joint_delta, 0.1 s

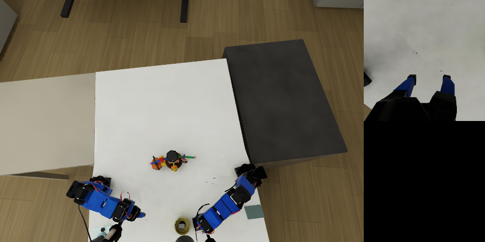R joints -22 33 -18 74 156, -140 -105 31, -2 3 -100, -13 99 3, 7. L joints 21 -15 17 85 -4, -85 148 93, -2 -3 -100, -58 -82 4, 45. Camera -25 -43 894, 33 -1 -94, -8 -100 -1

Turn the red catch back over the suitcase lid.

R500502505496500515 L500500500500500501
